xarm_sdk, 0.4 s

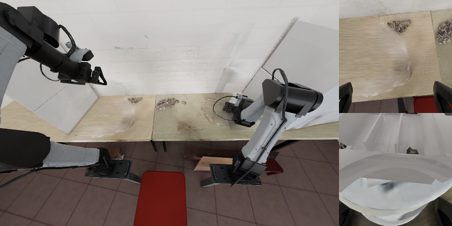R 436 -449 13, 85 -29 -45, -32 -95 0, 98. L 277 339 319, 48 -2 -88, -3 -100 0, 98. Camera -87 -13 569, 63 4 -78, 4 -100 -2
right.set_servo_cartesian([436.3, -448.7, 13.4, -179.7, -63.1, -19.0])
right.set_gripper_position(850)
left.set_servo_cartesian([276.6, 339.5, 319.1, 179.8, -28.9, -1.5])
left.set_gripper_position(850)

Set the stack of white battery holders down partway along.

right.set_servo_cartesian([447.4, -452.5, 3.7, -180.1, -67.4, -18.7])
right.set_gripper_position(708)
